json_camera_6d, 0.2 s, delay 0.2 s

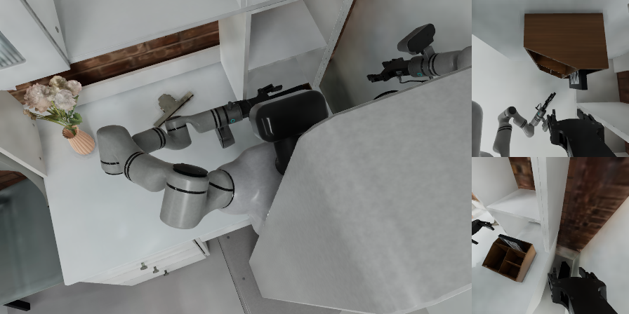R 438 -263 1143, -37 -13 92, 75 -62 21, 64. L 135 -174 1106, 93 -31 20, -36 -88 32, 62. Camera 1203, 0 -34 -94
{"right": {"position": [0.438, -0.263, 1.143], "rotation": [-0.545, -0.771, -0.330, 0.752, -0.623, 0.214], "gripper": 0.064}, "left": {"position": [0.135, -0.174, 1.106], "rotation": [-0.074, 0.366, 0.928, -0.363, -0.876, 0.317], "gripper": 0.062}}

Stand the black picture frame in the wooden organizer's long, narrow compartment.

{"right": {"position": [0.438, -0.263, 1.143], "rotation": [-0.545, -0.771, -0.330, 0.752, -0.623, 0.214], "gripper": 0.064}, "left": {"position": [0.131, -0.173, 1.105], "rotation": [-0.079, 0.372, 0.925, -0.374, -0.871, 0.319], "gripper": 0.064}}
